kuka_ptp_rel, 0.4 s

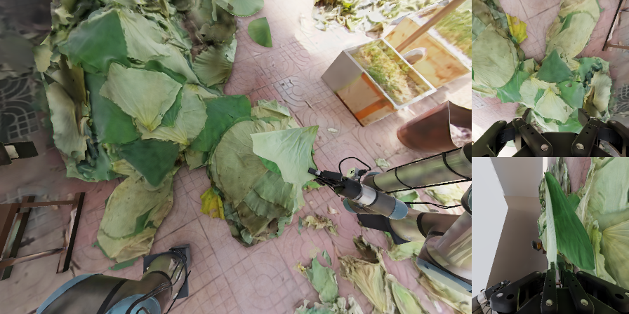R joints 124 -42 142 -272 -71 -92, 299 -78 312, 59 80 -14, -9 -11 -99, 11. L joints 71 -126 111 -103 -82 -15, 376 605 615, 49 -1 -87, 3 100 1, 88. Camera 261 283 826, 27 -12 -96, -16 -98 8

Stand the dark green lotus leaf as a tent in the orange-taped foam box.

R: PTP_REL {A1 -0.29, A2 -1.37, A3 0.28, A4 1.14, A5 0.10, A6 -0.03}
R: GRIP(10.1)
